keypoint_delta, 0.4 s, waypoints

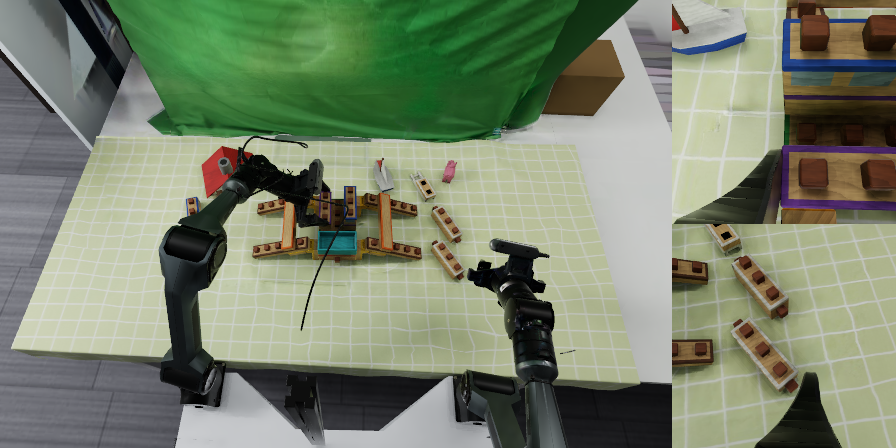R 344 809 308, 14 75 65, 98 -2 -19, 56. L -31 889 505, 69 72 -1, -2 1 -100, 95. Camera 977, 0 89 46, 100 0 0

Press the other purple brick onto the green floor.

R500500500496499501504500499 L496529496488505529489513448
